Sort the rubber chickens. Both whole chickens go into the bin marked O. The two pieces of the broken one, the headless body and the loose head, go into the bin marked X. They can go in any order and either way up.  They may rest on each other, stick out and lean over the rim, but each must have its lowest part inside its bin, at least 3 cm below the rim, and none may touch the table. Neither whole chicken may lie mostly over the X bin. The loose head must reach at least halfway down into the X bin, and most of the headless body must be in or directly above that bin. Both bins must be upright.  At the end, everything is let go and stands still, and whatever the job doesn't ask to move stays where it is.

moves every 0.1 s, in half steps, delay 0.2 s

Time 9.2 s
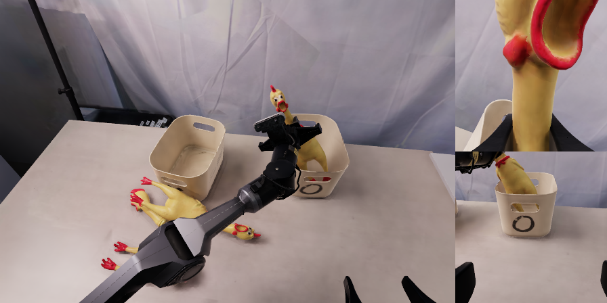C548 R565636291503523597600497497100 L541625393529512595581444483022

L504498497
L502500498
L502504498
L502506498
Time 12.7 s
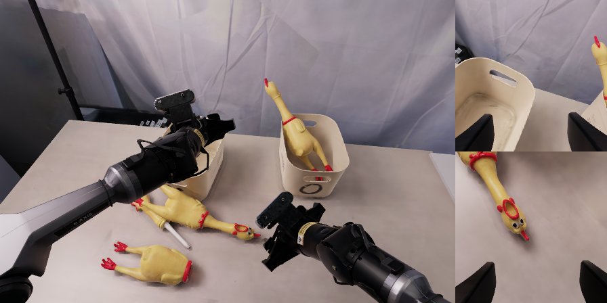C548 R522646323477582553570476567065 L479607369511548587596472503058

R387556561475464465500 L358498440497500510500
R398552553477466467500 L361502435498500512500
R417546540482470472500 L364506429500498512500
R428540533486474476500 L368508424502498512500
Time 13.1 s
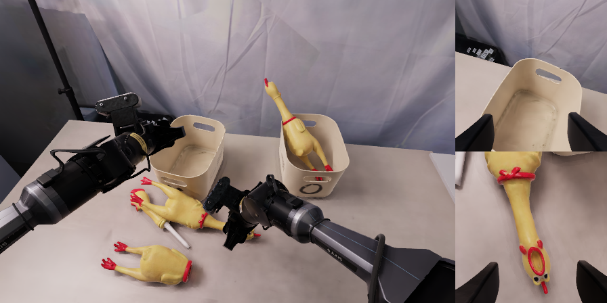C548 R501656335484593534550477584061 L454605361506551586598479505058

R458524518492482485500 L373512417504496512500
R483508508497490490500 L377516415506494513500
L384522408508490515500
R502494502 L389524403510488517500
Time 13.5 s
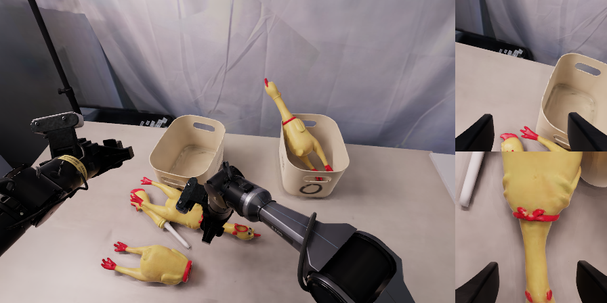C548 R490663340491596525536480591061 L430606348499551586599486509058

R500494502 L403526405513486518500
R500494502 L417526411515484518500
R500494502 L436526422514484516500
R500498500 L448524431512484516500
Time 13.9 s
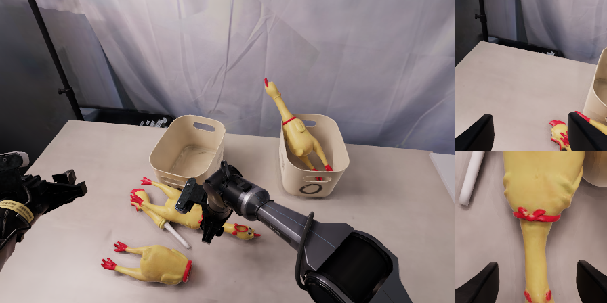C548 R490663340492597525535479591061 L410609331487545588598496517058

L472514460509490509500
L490508483505496503500
hold
hold
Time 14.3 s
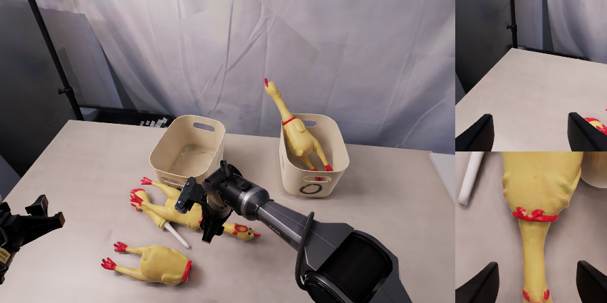C548 R490662340492596525534479592061 L401612320475537589597503526058

L505500503
L505500503
hold
hold
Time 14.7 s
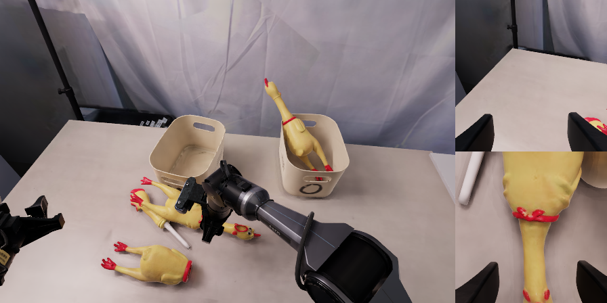C548 R490662340492596525534479592061 L401612320475537590597503525058

hold
hold
hold
R499528506498500502500
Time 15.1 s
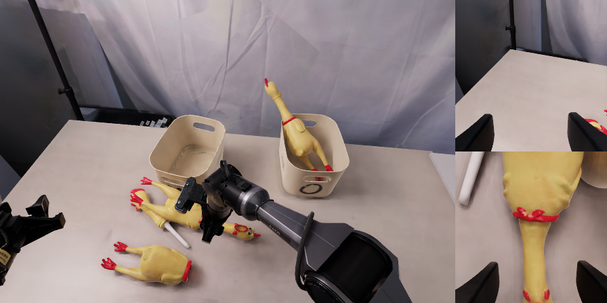C548 R490662340492596525534479592061 L402612320476536590597502525058

R496558513496498503500
R496582517
R498592516
R498582514
R498566512
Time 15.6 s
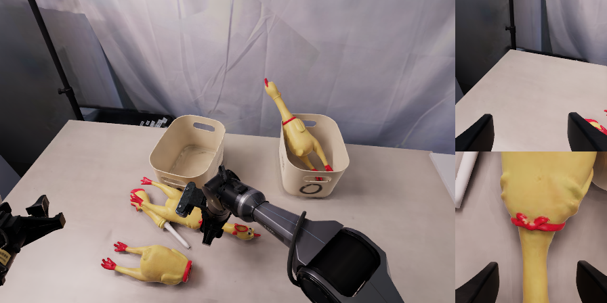C548 R489670341492597524532479592061 L402612320476536590597502525058

R499540510499502504460
R501520506499504504460
R503508504498504502460
R500504502498504502473
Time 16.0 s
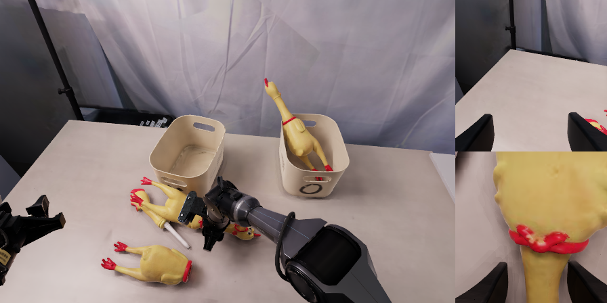C548 R489680343492597523532480593037 L402612320476536590597502525058

R500504500498502502481
R500504500498502502482
R500504500498502502482
R499474492505496495490
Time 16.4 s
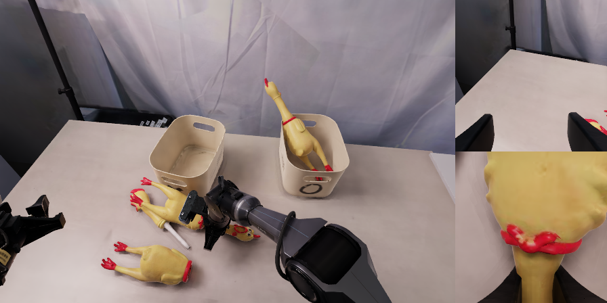C548 R489680343492597523533480592019 L402612320476536590597502525058

R498442484513488490490
R497402478520480483490
R495370477527476478490
R497350490535476477490
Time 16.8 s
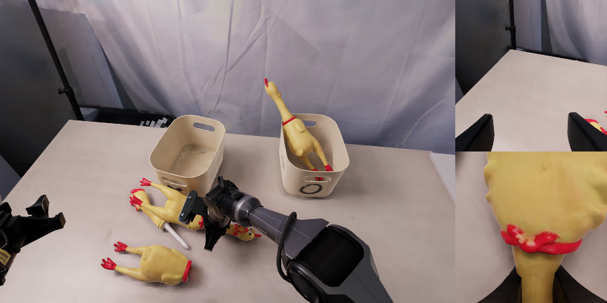C548 R490677342494597525529478593019 L402612320476536590597502525058

R501342504539478478490
R501382510530486486490
R504426512519494493490
R503462508510498499490
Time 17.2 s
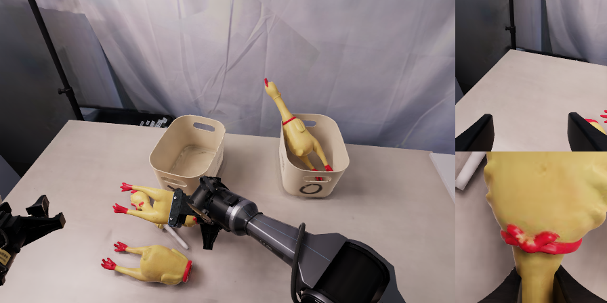C548 R488658339501592539512461592019 L402612320476536590597502525058

R501476506
R501478504
R501478504
R499478504
R498484502
